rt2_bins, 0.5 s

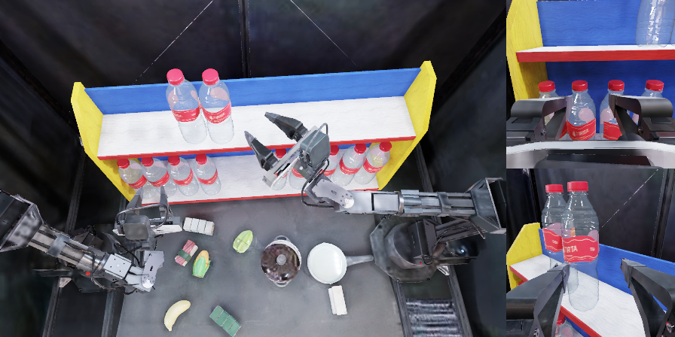R 174 -22 478, 71 69 15, 69 -72 0, 52. L 114 247 286, 100 4 -1, 4 -100 -2, 45. Camera -169 -8 1038, 41 0 -91, -3 -100 -1

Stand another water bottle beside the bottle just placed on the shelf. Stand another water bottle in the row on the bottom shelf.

0 148 159 178 133 121 164 48 128 128 128 128 128 128 74
